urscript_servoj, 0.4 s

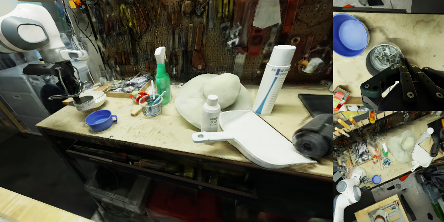R joints -3 -3 3 -137 -1 133 -1, 477 -7 93, -4 -1 -100, 0 100 -1, 4. Camera 63 -571 365, 79 27 -55, 27 -96 -8
servoj([-0.0593, -0.0469, 0.0546, -2.3982, -0.0220, 2.3225, -0.0136])
rq_move(244)

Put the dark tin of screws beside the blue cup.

servoj([-0.0309, -0.0750, 0.0876, -2.6074, -0.0176, 2.5356, 0.0563])
rq_move(255)
